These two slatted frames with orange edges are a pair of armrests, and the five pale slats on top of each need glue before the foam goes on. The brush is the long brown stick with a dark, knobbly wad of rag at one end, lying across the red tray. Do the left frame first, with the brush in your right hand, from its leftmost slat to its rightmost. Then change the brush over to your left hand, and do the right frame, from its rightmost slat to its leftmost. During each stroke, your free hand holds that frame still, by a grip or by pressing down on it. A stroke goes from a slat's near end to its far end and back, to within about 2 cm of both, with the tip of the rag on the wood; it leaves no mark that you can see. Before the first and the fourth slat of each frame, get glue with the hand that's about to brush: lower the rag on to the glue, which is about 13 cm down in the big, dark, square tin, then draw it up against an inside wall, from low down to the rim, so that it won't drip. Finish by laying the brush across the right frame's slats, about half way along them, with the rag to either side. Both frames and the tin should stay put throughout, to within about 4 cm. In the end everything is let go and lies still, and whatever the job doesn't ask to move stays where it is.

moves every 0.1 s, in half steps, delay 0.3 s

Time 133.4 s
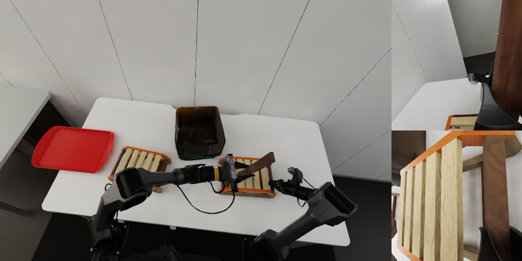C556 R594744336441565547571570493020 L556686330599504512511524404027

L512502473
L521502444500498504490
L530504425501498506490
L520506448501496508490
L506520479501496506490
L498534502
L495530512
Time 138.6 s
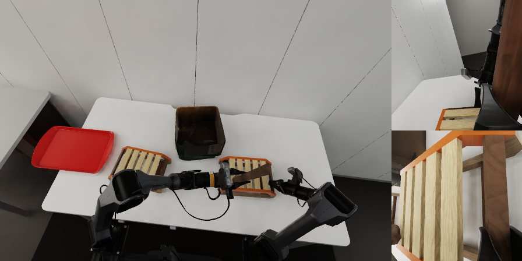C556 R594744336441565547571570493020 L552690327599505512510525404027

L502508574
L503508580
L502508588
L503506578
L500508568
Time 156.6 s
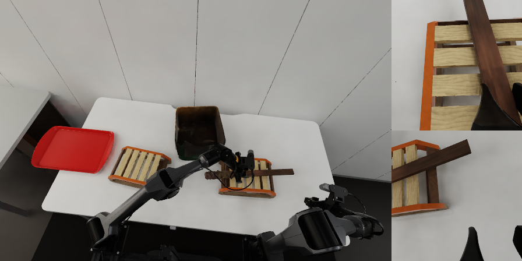C556 R622717308490584553595524480040 L563730346562578495492500400030

L498506498
L498504498
L496502498498500500521
L494502499498500500521
L492494499498500500511
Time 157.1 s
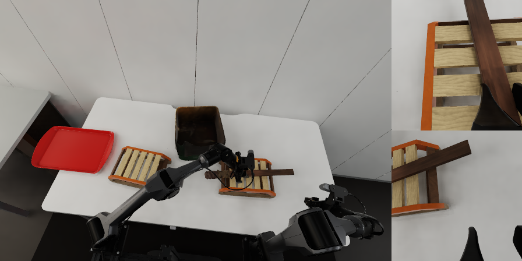C556 R622717308490584553595524480040 L564730346562578495492501400030

L494478501
L488460503
L482444506
L470416507503498488500
L461394509502498480500
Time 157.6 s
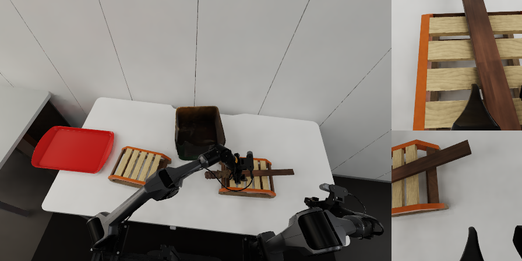C556 R622717308490584553595524480040 L562731345560580493491498400049

L461390511502498474500
L465394511502498474500
L481430510502498480500
L493462507503498488500
L500484504501498494500
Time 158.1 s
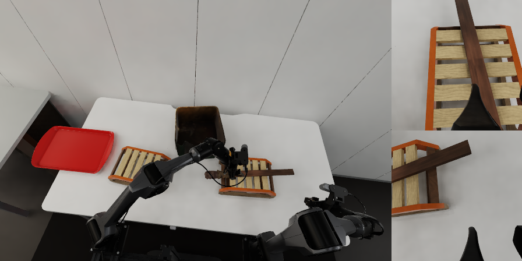C556 R622717308490584553595524480040 L554715345566575493491498400049

L502492502
L504490502
L504490502
L502492502
L502492502
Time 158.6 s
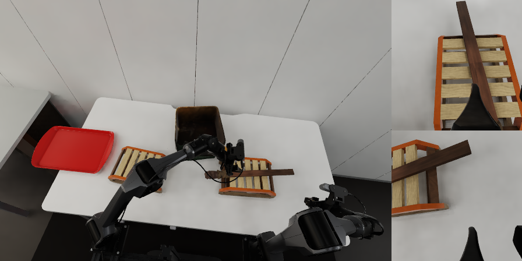C556 R622717308490584553595524480040 L552709347570571493492499400049

L502494500
hold
hold
hold
hold
hold
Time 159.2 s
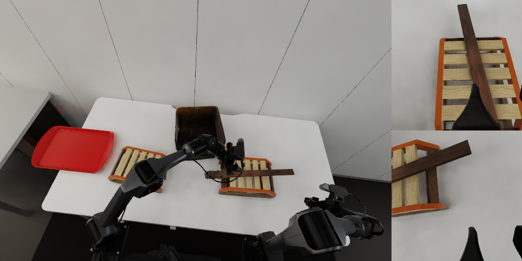C556 R622717308490584553595524480040 L552708347571571494493499400049

hold
hold
hold
hold
hold
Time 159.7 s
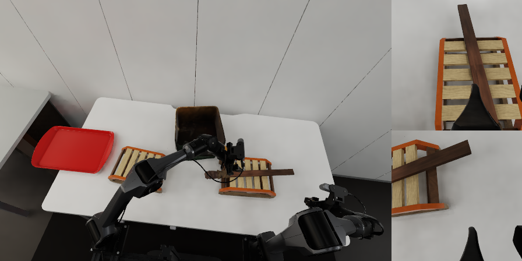C556 R622717308490584553595524480040 L552708347571571494493499400049

hold
hold
hold
hold
hold
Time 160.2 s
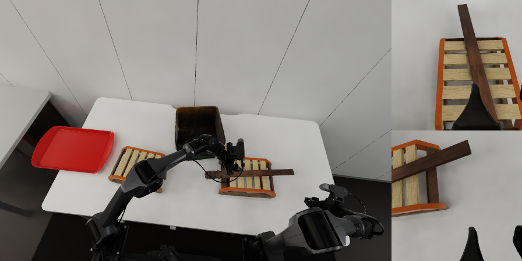C556 R622717308490584553595524480040 L552708347571571494493499400049

done
